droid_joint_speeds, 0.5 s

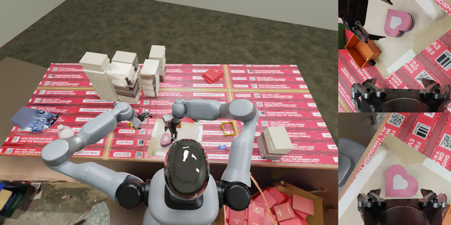R joints -128 -77 86 89 57 -23 -51, 420 78 57, -12 25 -96, 90 45 0, 91. L joints 119 22 -87 -110 -5 -8 55, 483 221 129, 31 -29 -91, -59 68 -42, 98. Camera -154 36 1192, 56 3 -83, 3 -100 -2

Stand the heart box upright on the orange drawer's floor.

[0.14, 0.18, -0.11, 0.14, -0.06, -0.06, -0.05, 0.09, 0.03, 0.47, 0.05, -0.15, -0.02, 0.34, 0.12, 0.03]
